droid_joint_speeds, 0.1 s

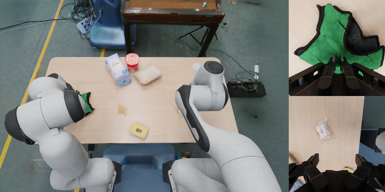R joints -1 -40 0 -153 -1 113 44, 335 -254 301, 0 -1 -100, -100 -2 0, 85. L joints 6 18 17 -138 -14 156 118, 449 462 48, 2 0 -100, -79 61 -2, 10. Camera -1 7 1105, 42 -2 -91, -1 -100 2

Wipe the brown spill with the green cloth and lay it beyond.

[0.00, 0.00, 0.00, 0.00, 0.00, 0.00, 0.00, 0.00, -0.06, -0.22, 0.10, -0.01, 0.20, -0.21, -0.12, 1.00]
